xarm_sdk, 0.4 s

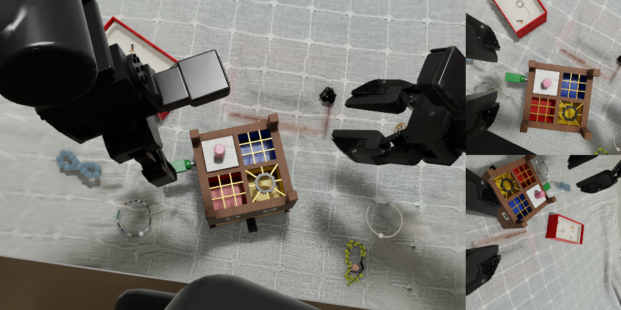R 409 -86 195, 21 70 -68, 96 -30 -1, 41. L 333 168 182, 7 -12 -99, -89 -45 0, 42. Camera 154 39 867, 26 4 -97, 14 -99 0
right.set_servo_cartesian([408.9, -86.3, 195.3, -179.6, -46.9, 72.5])
right.set_gripper_position(424)
left.set_servo_cartesian([333.2, 167.8, 181.9, -179.8, -8.0, -63.4])
left.set_gripper_position(436)

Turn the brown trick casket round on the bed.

right.set_servo_cartesian([424.2, -39.8, 179.5, -180.4, -37.1, 95.5])
right.set_gripper_position(414)
left.set_servo_cartesian([332.8, 164.4, 177.6, -180.2, -2.7, -69.3])
left.set_gripper_position(430)
